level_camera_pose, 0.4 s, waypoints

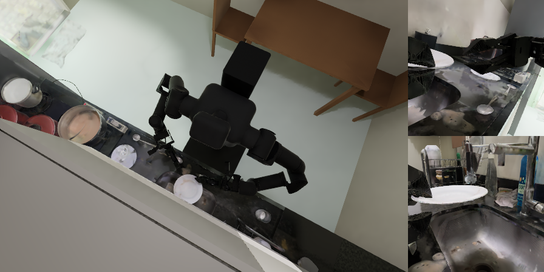R -151 1214 81, 42 35 -83, -16 94 31, 23. L -48 1228 29, -98 18 12, 21 94 27, 4. Camera 1357, 0 97 25, 100 0 0
R462803270542535417484594531023 L488807257402518512521594527004

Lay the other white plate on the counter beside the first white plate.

R466808259542535416483594531045 L488807257402518511521594527000
